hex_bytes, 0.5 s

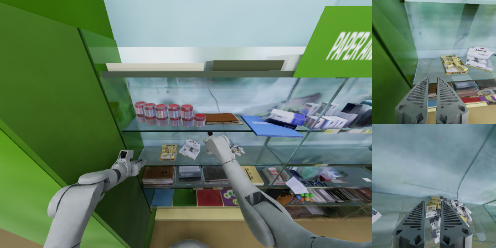R 244 568 651, 34 61 72, 91 -41 -9, 50. L -280 540 461, 8 59 81, 100 0 -10, 25. Base. Camera 638, 0 50 87, 100 0 0

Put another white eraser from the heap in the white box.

7479DE8788A582B840AD0800800800800800800CAB800800800
